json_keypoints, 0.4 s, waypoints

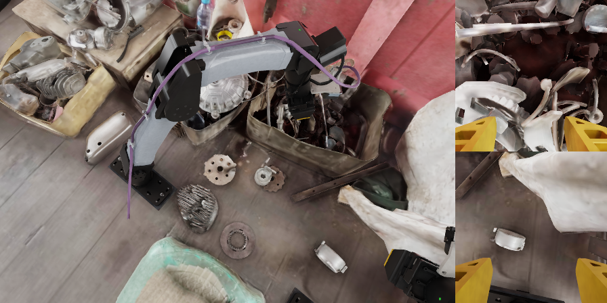R 187 -304 268, 43 9 -90, 21 -98 0, 56. L 423 58 171, 21 -22 -95, -75 -66 -1, 48. Camera -9 -28 772, 30 24 -92, 62 -78 0
{"right": {"points": [135.3, -315.3, 375.7, 179.2, -267.1, 267.9, 195.2, -341.7, 268.1]}, "left": {"points": [397.9, 84.5, 285.2, 397.4, 35.4, 170.6, 448.0, 80.4, 171.1]}}

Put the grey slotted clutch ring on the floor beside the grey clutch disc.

{"right": {"points": [136.0, -316.6, 374.9, 179.3, -267.1, 267.3, 195.8, -342.7, 267.0]}, "left": {"points": [398.6, 77.6, 279.6, 397.8, 26.7, 165.9, 448.6, 69.9, 165.8]}}
